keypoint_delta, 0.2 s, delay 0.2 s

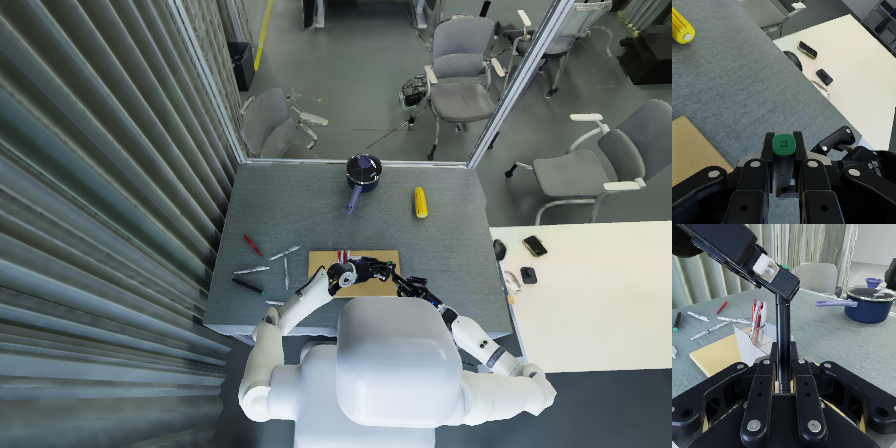R 196 1077 350, -68 17 72, 73 1 69, 14. L 169 1020 379, 84 46 30, 52 -50 -69, 15. Camera 1259, -1 88 47, 100 2 0

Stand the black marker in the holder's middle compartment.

R501499501485501486513501513 L500500500492508511508492489
